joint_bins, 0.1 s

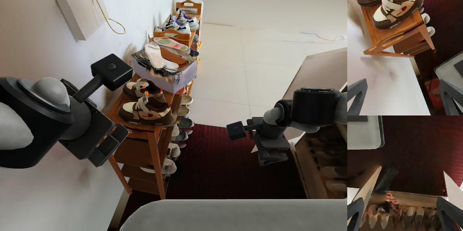R joints -54 72 -75 -140 -6 59 -57, 351 -185 21, 1 -1 -100, 100 -2 1, 89. L joints -155 90 -127 -140 94 58 8, 275 206 225, 56 -1 -83, -52 -78 -34, 89. Torso joints 360. Base. Camera 65 62 471, 69 2 -72, 0 -100 -2

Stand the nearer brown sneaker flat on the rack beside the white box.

128 128 128 128 128 128 128 253 128 128 128 128 128 128 128 252 128 132 128 127
